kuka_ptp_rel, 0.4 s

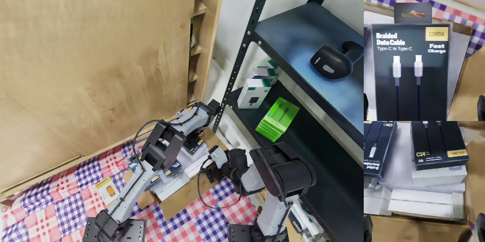R joints 17 114 18 49 -20 -20, 286 -100 337, 51 52 -69, 71 -70 0, 97. L joints -36 154 125 -61 -17 -87, 433 -6 328, 17 24 -96, 78 -63 -2, 98. Camera -8 31 1226, 49 1 -87, 4 -100 2

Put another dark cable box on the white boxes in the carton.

R: GRIP(98.2)
L: PTP_REL {A1 -0.08, A2 0.69, A3 0.64, A4 -0.20, A5 0.03, A6 -0.04}
L: GRIP(98.2)
